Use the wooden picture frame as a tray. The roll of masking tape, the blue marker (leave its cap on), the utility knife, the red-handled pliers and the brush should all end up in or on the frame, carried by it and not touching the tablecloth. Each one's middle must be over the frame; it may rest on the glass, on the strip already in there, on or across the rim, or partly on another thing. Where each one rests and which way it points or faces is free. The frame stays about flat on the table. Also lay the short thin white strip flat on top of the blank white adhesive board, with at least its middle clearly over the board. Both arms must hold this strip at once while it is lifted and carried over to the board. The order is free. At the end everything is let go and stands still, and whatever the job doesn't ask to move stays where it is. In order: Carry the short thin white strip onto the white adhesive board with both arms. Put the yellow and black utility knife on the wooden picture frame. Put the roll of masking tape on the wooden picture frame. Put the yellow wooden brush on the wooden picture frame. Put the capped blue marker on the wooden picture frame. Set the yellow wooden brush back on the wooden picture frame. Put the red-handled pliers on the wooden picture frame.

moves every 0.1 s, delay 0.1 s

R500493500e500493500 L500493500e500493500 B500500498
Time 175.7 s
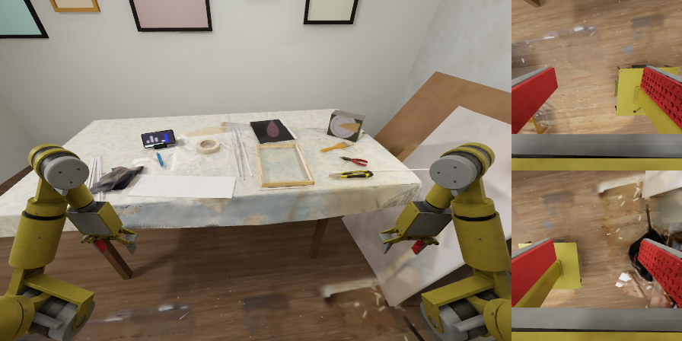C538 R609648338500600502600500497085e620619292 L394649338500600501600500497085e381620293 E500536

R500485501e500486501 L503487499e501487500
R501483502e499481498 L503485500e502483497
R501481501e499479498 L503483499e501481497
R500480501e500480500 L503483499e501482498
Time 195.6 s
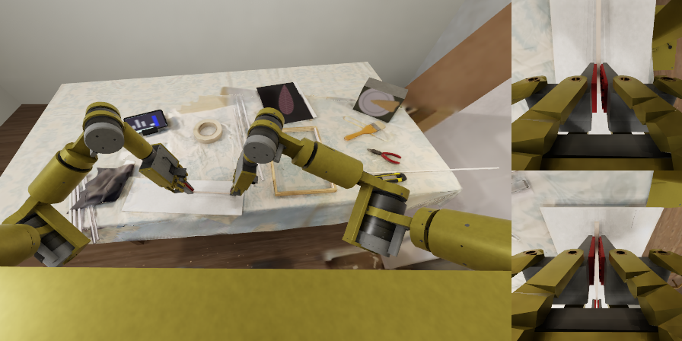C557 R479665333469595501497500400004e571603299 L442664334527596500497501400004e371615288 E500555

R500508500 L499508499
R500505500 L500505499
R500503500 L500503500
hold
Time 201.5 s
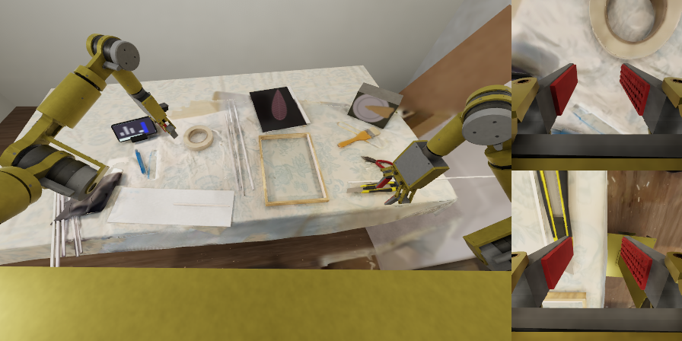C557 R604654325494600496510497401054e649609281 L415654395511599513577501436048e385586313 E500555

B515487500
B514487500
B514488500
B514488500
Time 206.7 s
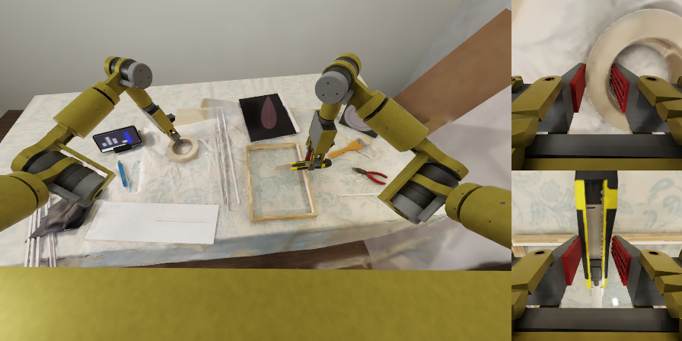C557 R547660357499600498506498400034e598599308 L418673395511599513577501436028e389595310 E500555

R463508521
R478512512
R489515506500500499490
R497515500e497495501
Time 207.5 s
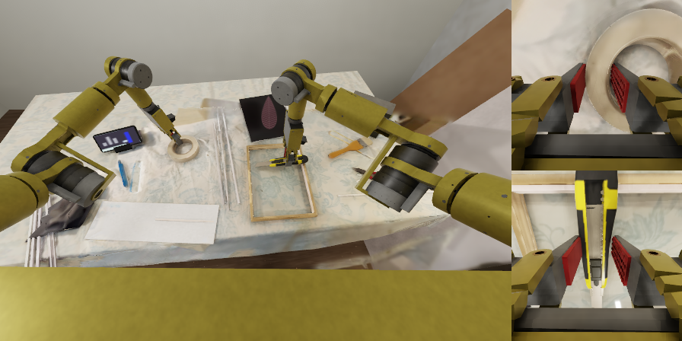C557 R532669366502600499506499400034e582587310 L418673395511598514577500436028e389595310 E500555

hold
hold
hold
hold
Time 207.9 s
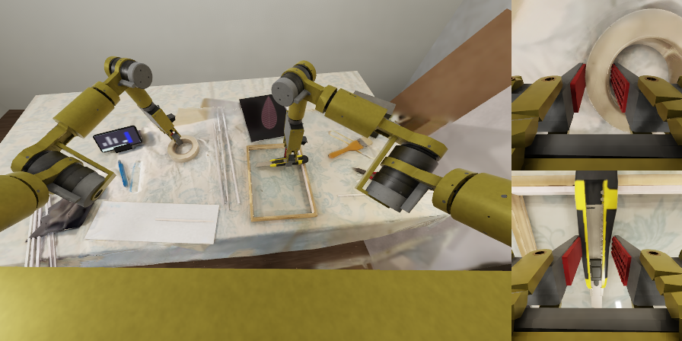C557 R533669366502600499506499400034e582587310 L418673395511598514577500436028e389595310 E500555

R500500500500500500516 L500496500
R500500500500500500516 L500493500
R500496500500500500515 L501481500
R500493500500500500507 L501470500
R500484500 L508470497
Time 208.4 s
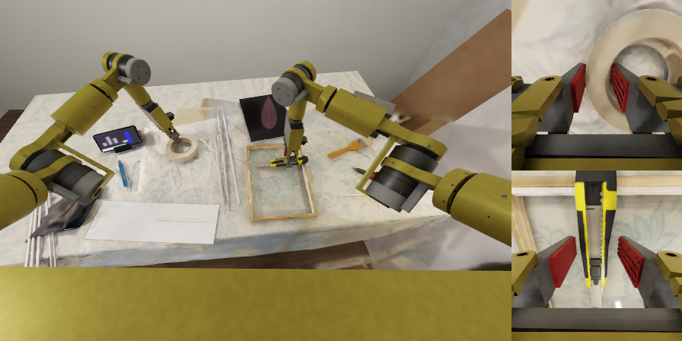C557 R533669366502600499506499400048e582587310 L418668394510599513577500436028e389594311 E500555

R501476501 L515476492
R509479504501499501500 L531487483500502500490
R516486506501497501500 L544496475
R534494510501495503500 L552500468
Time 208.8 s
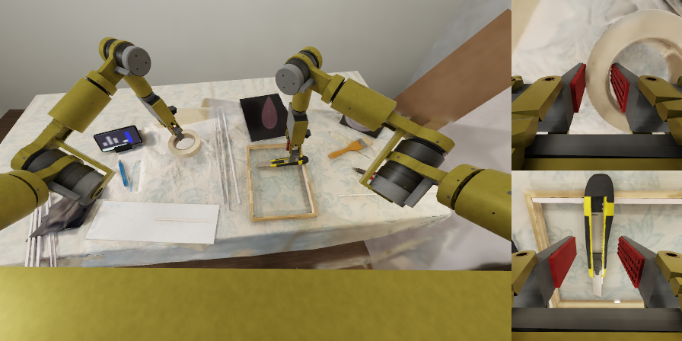C557 R535661366502600500508500400048e586585311 L427660389510599513576500436028e391595310 E500555

R549499515501493505500 L557500465500502500490
R561502518502492505500 L559500464500503500490
R566501519502491505500 L560500464500503499490
R568501520501491506500 L560500464
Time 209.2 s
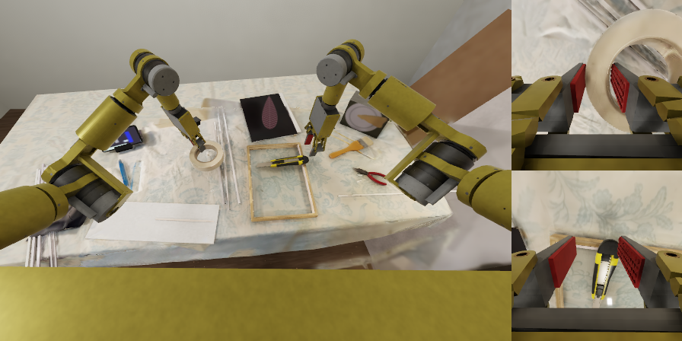C557 R556660373495600502521504402048e605589312 L451660374510599512575500434028e401603307 E500555

R567500520501492506500 L559500464500503500490
R565500519501492505500 L558500464500503500490
R565500519501492506500 L560500463
R553499515501494505500 L560500463500502500490e530497497
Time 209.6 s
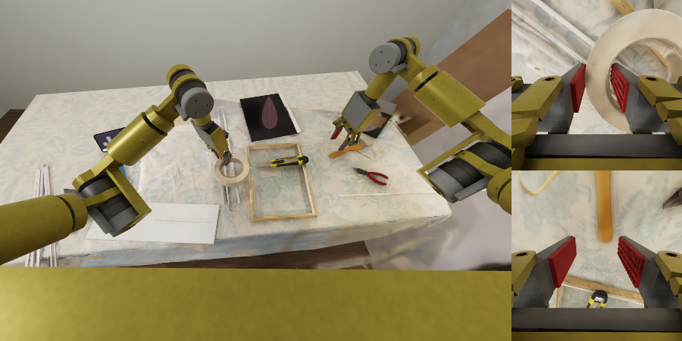C557 R584661380485599502535507407048e623587310 L476660358511599512573500432028e415607304 E500555

R543499512500496503500 L559500463500503500490e529493498
R525500507499497502500 L551502468
R511499503 L549504470500502500490
R503499501 L536510478
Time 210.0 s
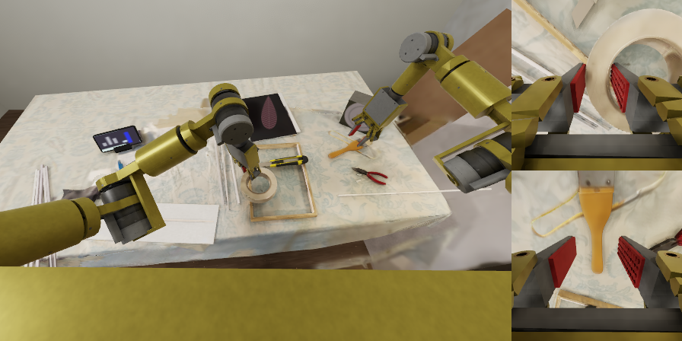C557 R600661385481598501541509409048e629582310 L499661343511599512572500430028e428606302 E500555

L522515486500502499490
L510517493
L503517497
L500513499
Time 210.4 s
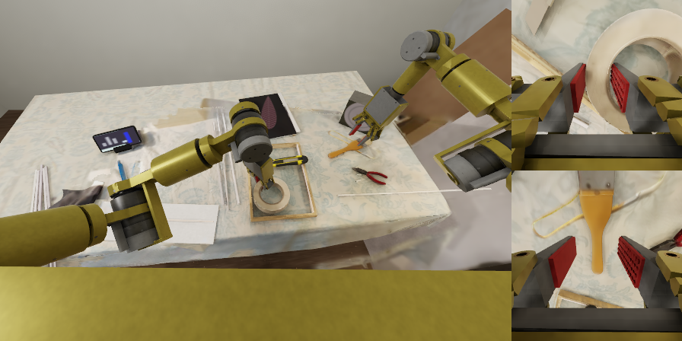C557 R600660385481598501541509409048e628581310 L508667338512599511570500429028e433607299 E500555

L499510500
L500506500
L500503500
hold
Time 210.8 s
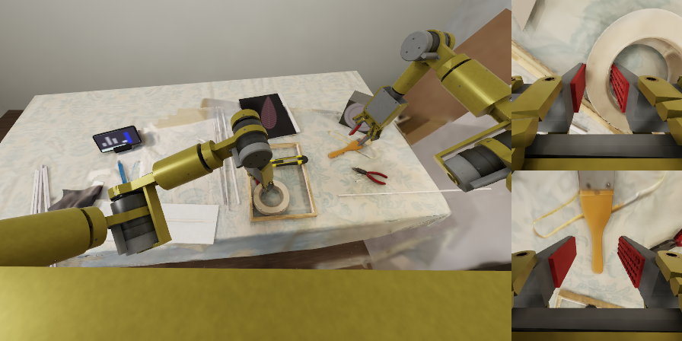C557 R600660385481598501541509409048e628581310 L508671338512599511570500429028e433609298 E500555

hold
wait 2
R498505500501500500496 L500500500500500500516
R497510499 L500500500500500500516
R492518497 L500496500500500500515
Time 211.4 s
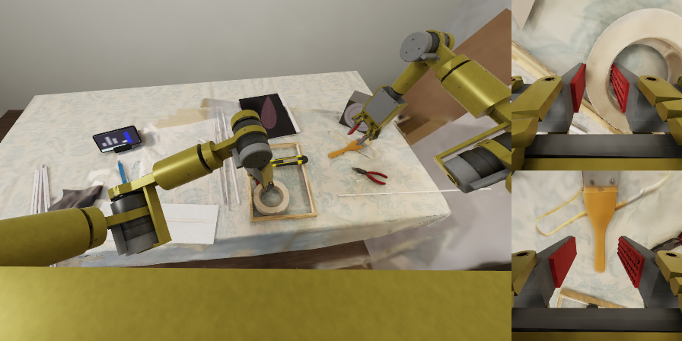C557 R599661385480598502541510409046e629583309 L508671338512599511570500429032e433609298 E500555

R487523496 L500493500500500500507
R489523496 L500483500500499500509
R492521497 L500473500500499500508
R495515498 L492475502501497500507
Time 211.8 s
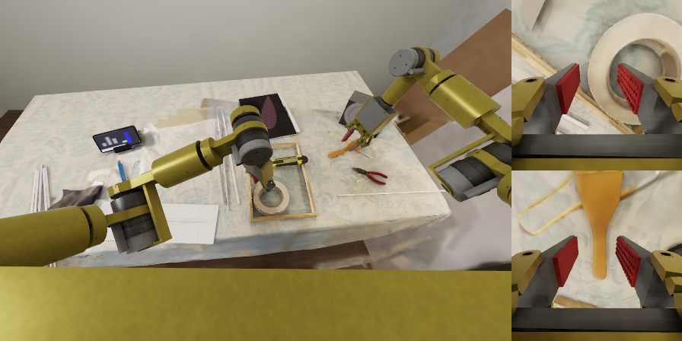C557 R595670384480598502540510409044e628588308 L507667338511599511570500429045e433608299 E500555

R499510499 L482481504501495500500
R500506500500500500460 L463491504500490500500
R500504499500500500460 L449498506501485500500
R500502500500499500469 L439500507501483500500
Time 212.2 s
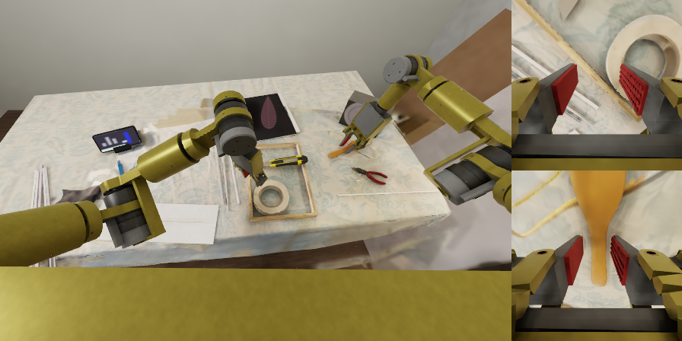C557 R594673384480598502540511409026e627590308 L496659339510599514578501438047e427608300 E500555

R500500500500499500480 L431501506501481500500
R500500500500500500480 L430501507501481500500
R501500500500500500480 L429501507500481500500
R501500499 L429500507500480500500
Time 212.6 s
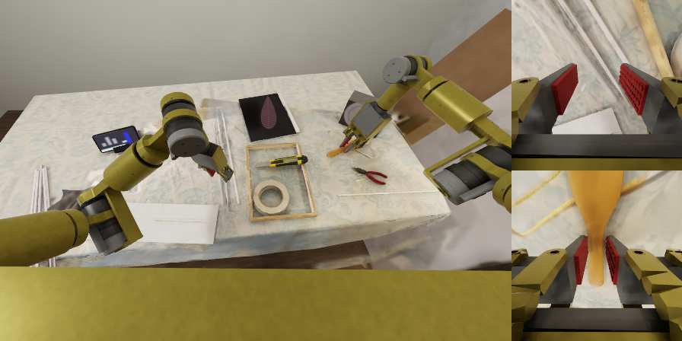C557 R593674384480598502541511409021e627590308 L467659342505598517593502462047e410617298 E500555

L429500507501480501500
L429501507501480501500
L429501506501480501500
L429500506500480501500
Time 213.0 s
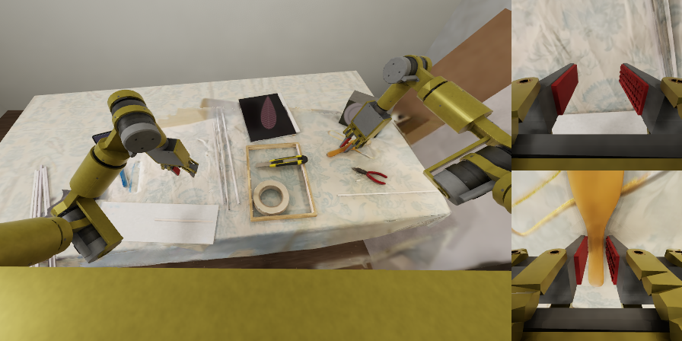C557 R593674384479598502541511409021e627590308 L437659346499598519600503492047e394622293 E500555

L429500507500480500500
L430500507501480500500
L428500506501480501500
L430500506500480501500
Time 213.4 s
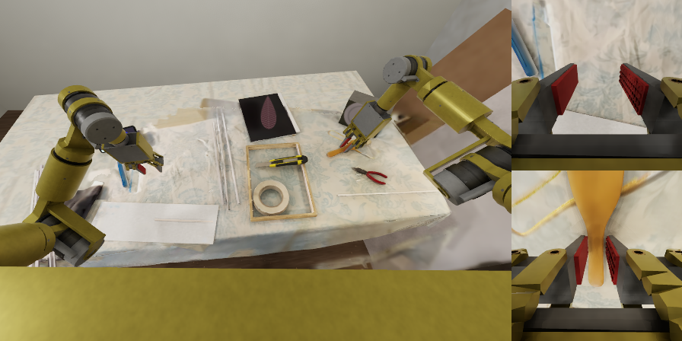C557 R593674384479598502541511409021e627590308 L406659349493598519598503521047e380623288 E500555

L432500506500481501500e481498490
L443499505500484501500e486498492
L458500503500488500500
L474500502500493500500
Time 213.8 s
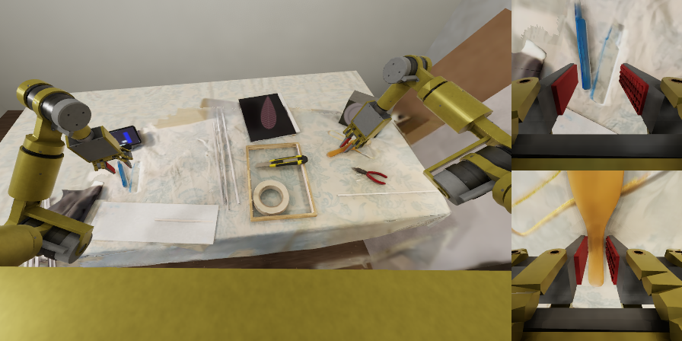C557 R593674384479598502541511409021e627590308 L380659351487598516589504546047e372622284 E500555

L488500501500496500500
L496499501
hold
hold
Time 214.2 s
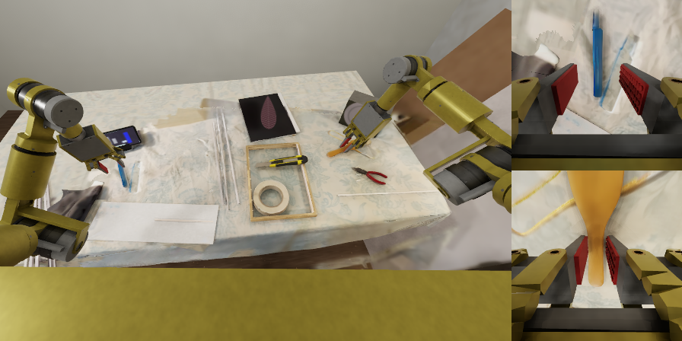C557 R593674384480598502541511409021e627590308 L375659352486598516586504550047e369622283 E500555

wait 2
R500497500 L500506500500500500490
R500493500 L499511500500500500490
R499480500 L498518498500500501491
R499469500 L498524499
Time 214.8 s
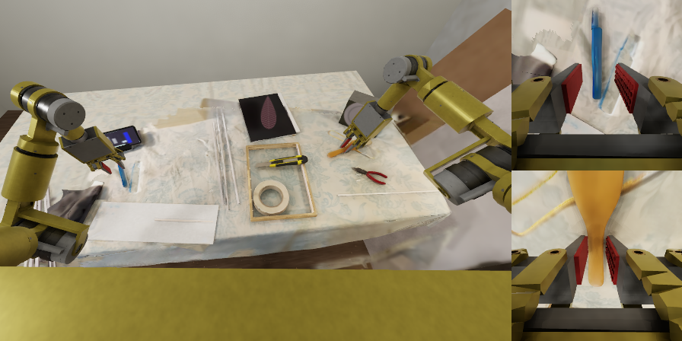C557 R594672383480598501541510409021e627589308 L375662352486598516586504551036e369623282 E500555

R491469501500501500490 L498524499
R483473501501503500490 L498521498
R464484499502505500490 L499515498
R450495497503507500490 L500510499
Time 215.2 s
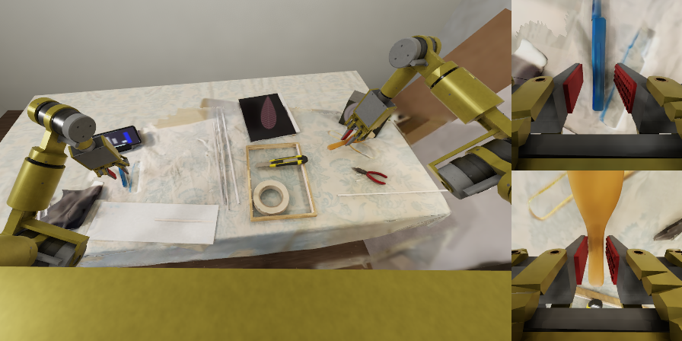C557 R588660383480598503537510408021e626587309 L374671352486598516586504551036e369626277 E500555

R439500494503507499490 L500507500500500500464e506505497
R433500493503508499490 L500504499500500500464e507504498
R431499494503508499490e457514501 L501502499500500499475
R430500494503508499490e451511501 L500501500500500499485
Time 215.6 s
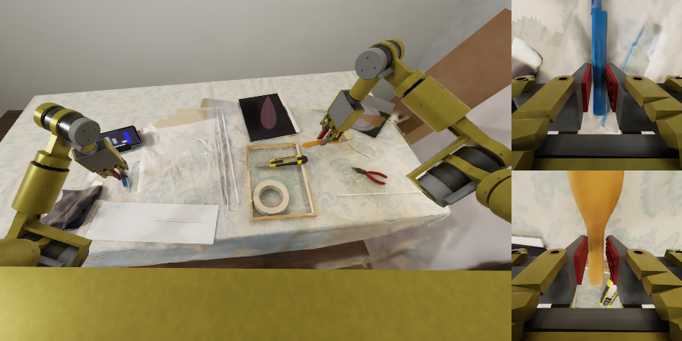C557 R562659382483598510524514404021e615591310 L374673352485598517586504551015e370627276 E500555

R428500493503508500490 L500500500499500500485
R431499493503508499490 L500500499499500500485
R436501493503508499490
R441504494502507499490
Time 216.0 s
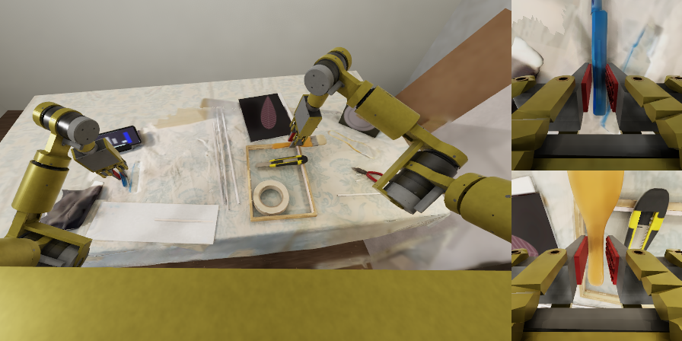C557 R533660379486598516511518402020e594593310 L374673352486598516586504551015e370627276 E500555

R459510496501504499490
R474513497501502499500
R487515498e493498499
R500500500
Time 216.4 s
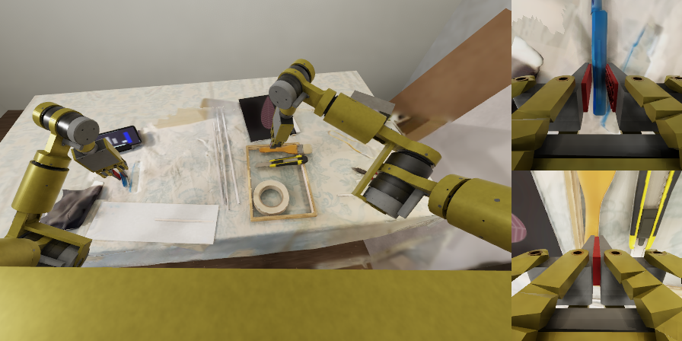C557 R517664378488597519505520402000e581591308 L374673352486598516586504551015e370627276 E500555

R500500500
R494503500
R498502499
hold
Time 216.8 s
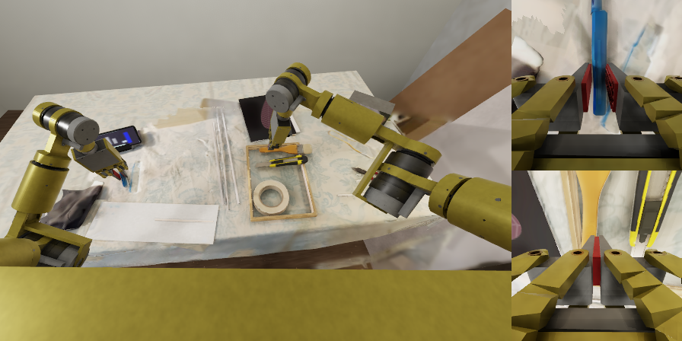C557 R517665378488597519505520402000e581590309 L374673352486598516586504551015e370627276 E500555

hold
R499496500
R500493500
R501484500
R500476500
R502480502500505502540
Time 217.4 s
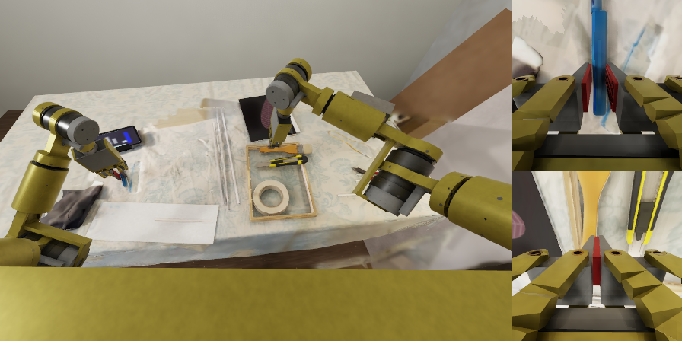C557 R517661378489598519505520402000e581589309 L374673352486598516586504551015e370627276 E500555

R504488504499510503540
R509495506498518503540e506495503
R512498508498526504524e508498503
R516499510499531506510
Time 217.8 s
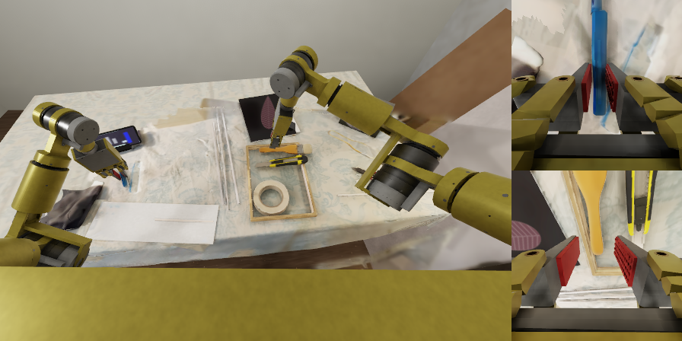C557 R519656379488597519482517403043e582587310 L374673352486598516586504551015e370627276 E500555

R516500510499533507500
R516501510499533507500
R517501510500534507500
R517500510502533506500
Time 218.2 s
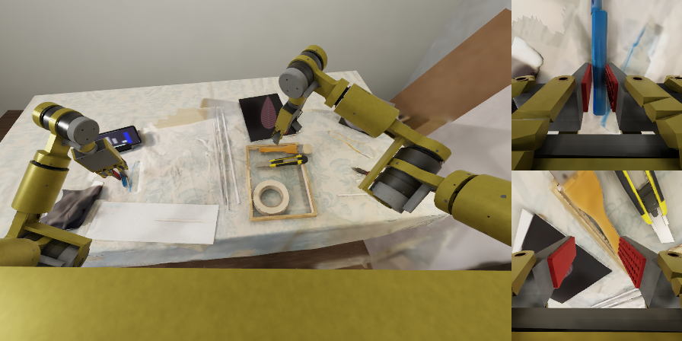C557 R526656384490596525435512425049e586590310 L374673352486598516586504551015e370627276 E500555

R516500509503533506500e510507500
R516501509503534506500e509505500
R518501511504533504500
R517500510505532504500
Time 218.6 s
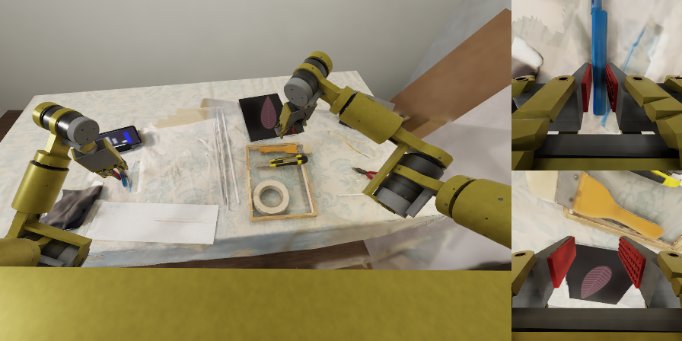C557 R534656389496594533405507469049e588594309 L374673352486598516586504551015e370627276 E500555

R516500509505531504500
R513501507504526503500
R509501505503520501500
R505500503502511500500e499492503
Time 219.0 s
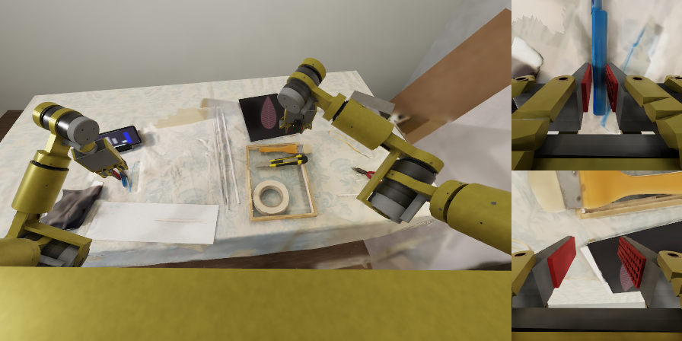C557 R540656392507592539401503512049e586596308 L374673352486598516586504551015e370627276 E500555

R502499502501504500500e506493505
R503499502
hold
hold
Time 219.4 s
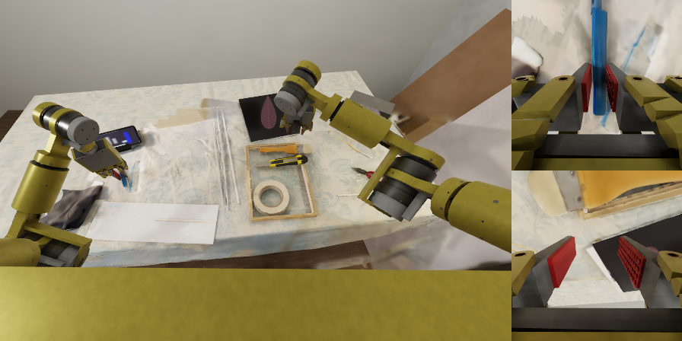C557 R541656393510592539402502520049e585594308 L374673352486598516586504551015e370627276 E500555

hold
R500499500500499500500
R499499499500497500500
R498500498499489500500
R496500496498482500500
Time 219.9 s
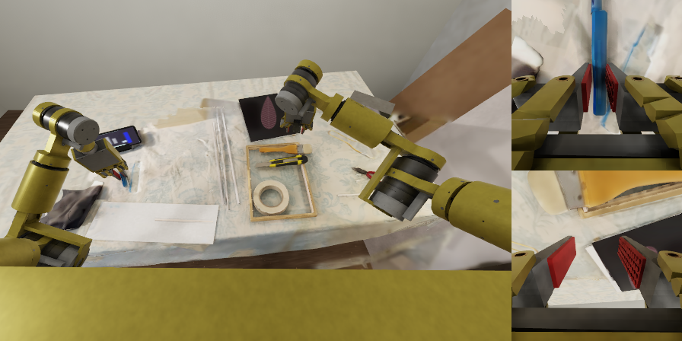C557 R541656393508592539401502515049e587595308 L374673352486598516586504551015e370627276 E500555

R496500495498475499500
R494500493498468498500
R494500493497467498500
R494499493497466498500
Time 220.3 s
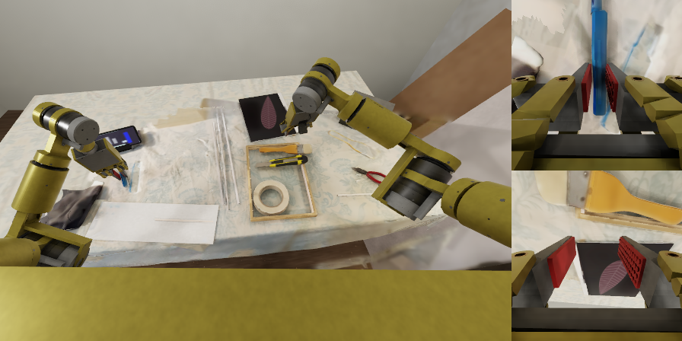C557 R538656390494593536404504472049e596596309 L374673352486598516586504551015e370627276 E500555

R495499493498466497500
R495499493499467497500
R494499493499466497500e504493503
R494499493499466497500e498491503
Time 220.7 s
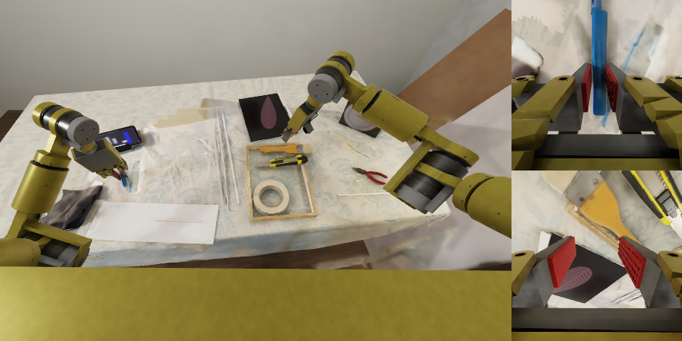C557 R535657386481595526432507427049e602593311 L374673352486598516586504551015e370627276 E500555

R492499493500466497500
R493498493500467497500
R494498494500474497500
R496498496501480498500
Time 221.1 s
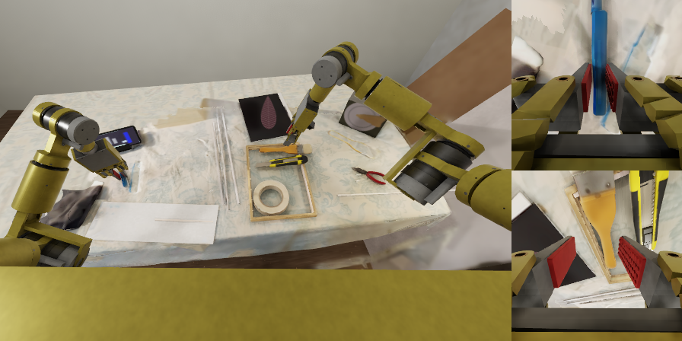C557 R532657383476596514476509403049e600588312 L374673352486598516586504551015e370627276 E500555

R497499498501488499500
R499499499500495500500
hold
hold
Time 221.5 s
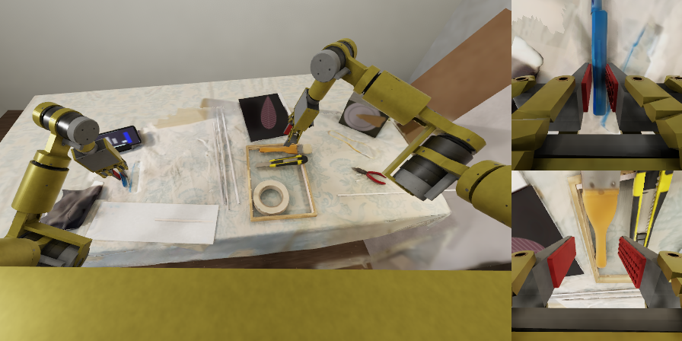C557 R531657382475596511492509401049e599585313 L374673352486598516586504551015e370627276 E500555

hold
hold
R502500500500499499507
R504500500500499498507
R511502500499498495506
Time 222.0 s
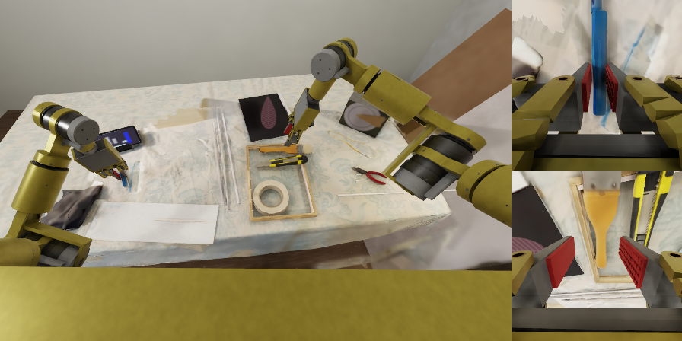C557 R532656382476596511493509401052e599584313 L374673352486598516586504551015e370627276 E500555

R517505499497498493500
R515512500497498494500
R512518500499498495500
R507514499499499497500
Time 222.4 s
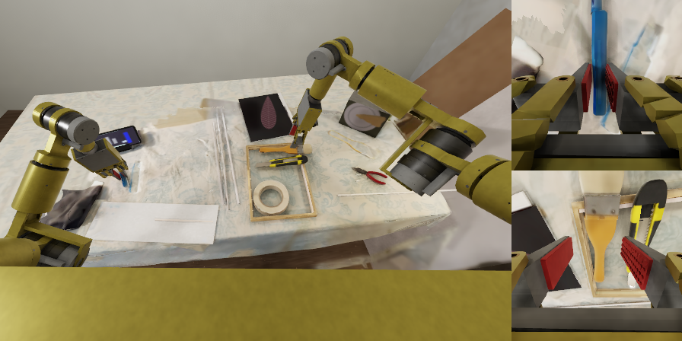C557 R538660382484598507496507400055e596581314 L374673352486598516586504551015e370627276 E500555

R502509499
R500504500
hold
hold
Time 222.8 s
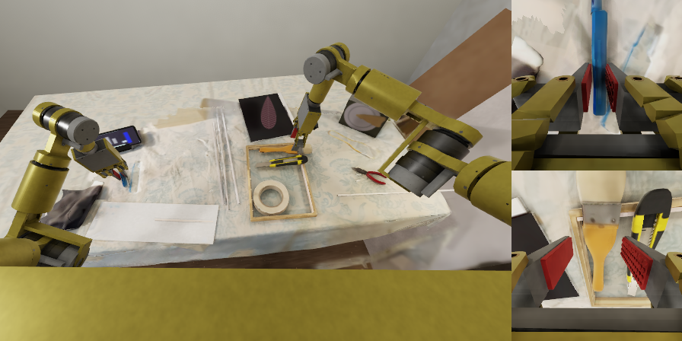C557 R539663382486599507497506400055e594581314 L374673352486598516586504551015e370627276 E500555

hold
R500505500
R500509500
R501513499
R501515498
R501513498
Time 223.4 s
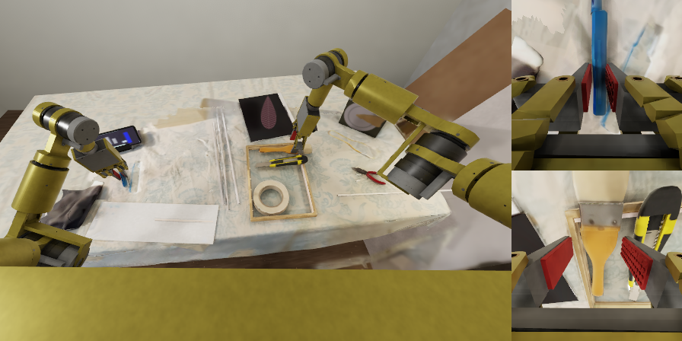C557 R539667382485599507497506400055e594583313 L374673352486598516586504551015e370627276 E500555

R500510499
R500506500500500500460
R500503500500500500460
R500501500500500500460
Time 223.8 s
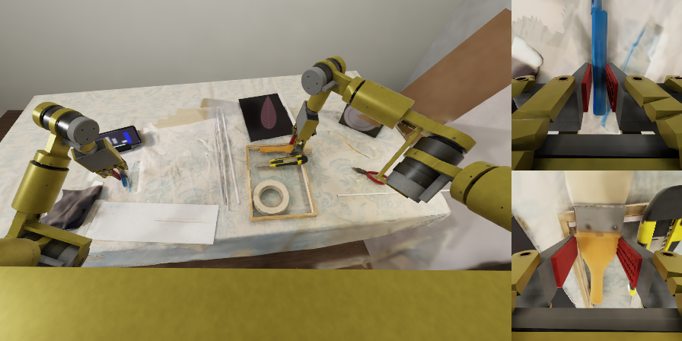C557 R539671382485599507497506400045e594585313 L374673352486598516586504551015e370627276 E500555

R500501500500500500460
R500500500500500500460
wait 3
R500498500
R500494500
R500487500
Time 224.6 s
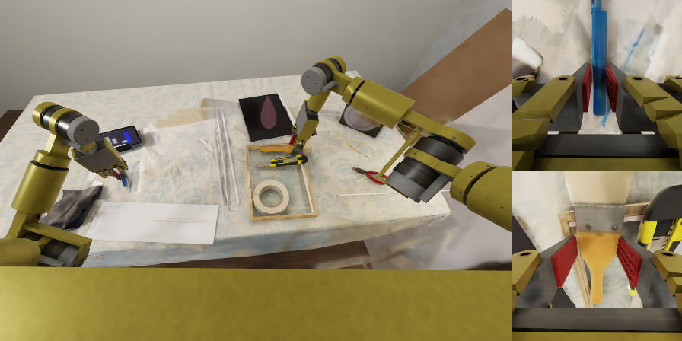C557 R539671382485599506497506400045e594585313 L374673352486598516586504551015e370627276 E500555

R500482500
R496489501501497500490
R493496500501493500490
R491503499500492500490
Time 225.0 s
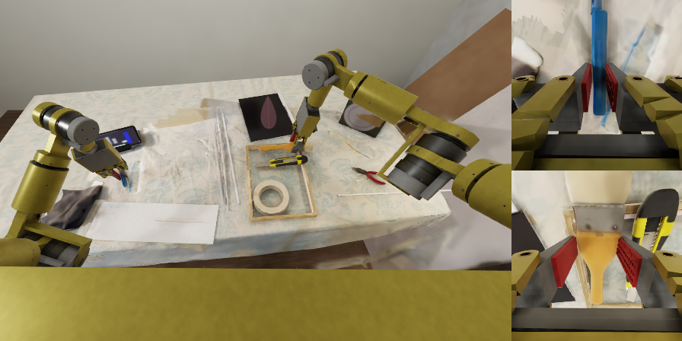C557 R538666381486599506501507400045e594583313 L374673352486598516586504551015e370627276 E500555

R491507499499493500490
R495508499500496500490
R497508500
R499507501
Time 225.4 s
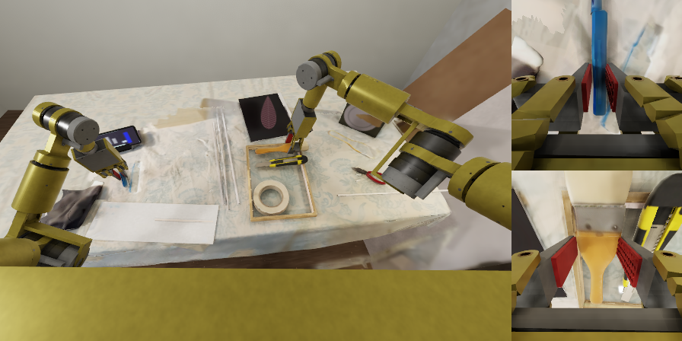C557 R535668381485599505509507401045e590581313 L374673352486598516586504551015e370627276 E500555

R500506500
R500503499
R500501500
hold
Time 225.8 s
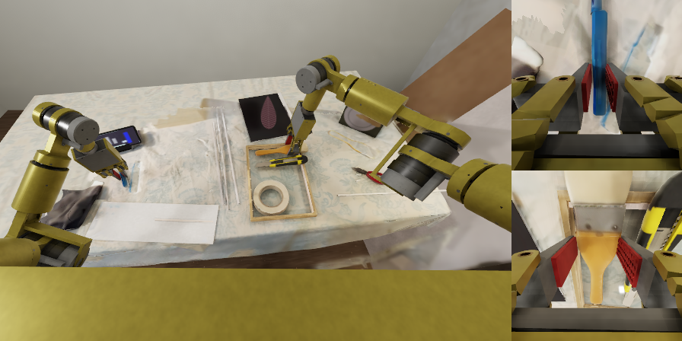C557 R535671381485599505509507401045e590582313 L374673352486598516586504551015e370627276 E500555

hold
hold
hold
R500500500500500500514 L500496500
R500500500500500500510 L500493500
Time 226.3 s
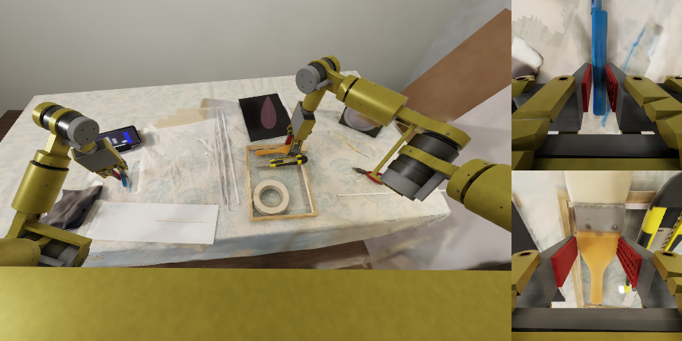C557 R535671381484599505509507401045e590582313 L374673352486598516586504551015e370627276 E500555

R500496500500500500509 L501481500
R500493500 L501470501
R501483500 L509472502501504500490
R501474500 L519476502501508500490
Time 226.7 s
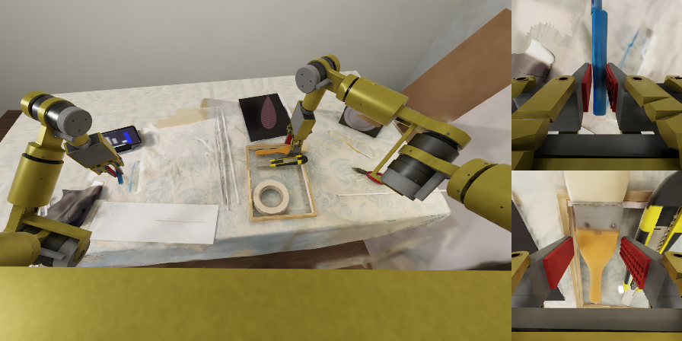C557 R535669381485599505509506401053e591582313 L374665351486598515586505550015e371625280 E500555

R508478498500502500500 L536487502500515500490
R515484495499504500500 L552495503500521501490
R532493490499507498500 L563499501500525501490e526504510
R544499486499510497500 L567499501500528500490e528503511
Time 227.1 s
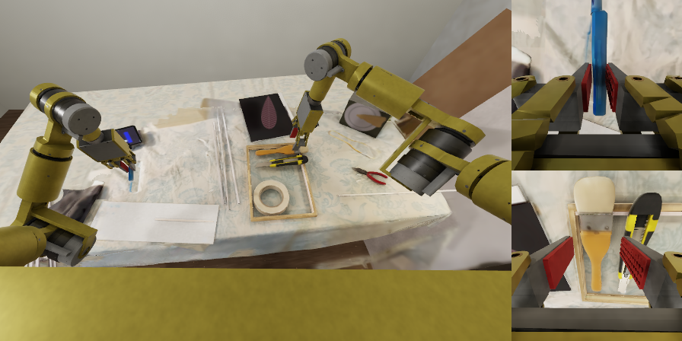C557 R540660379486599505505506400053e597582314 L392661352489598518596505527015e376623285 E500555

R553502483499512497500 L570499502500528500490
R560502480499513497500e546530486 L571499502500528501490
R560502480498513497500e541528484 L568499501501528501490
R559502479498514497500 L570499501501528501490
